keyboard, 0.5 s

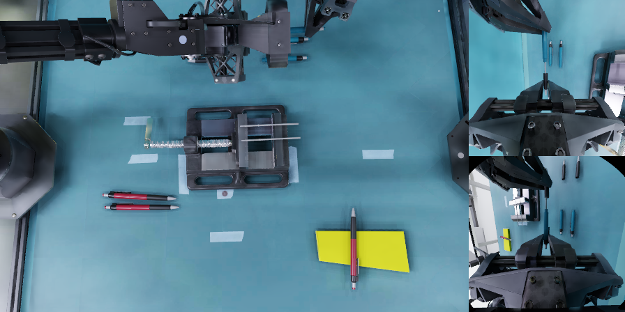R 109 658 377, -33 82 -48, -1 50 87, 8. L -9 664 369, 33 81 47, 2 50 -87, 8. Camera 782, -4 98 22, 100 4 0

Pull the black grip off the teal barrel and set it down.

R> x8 L> a13 s1 x8
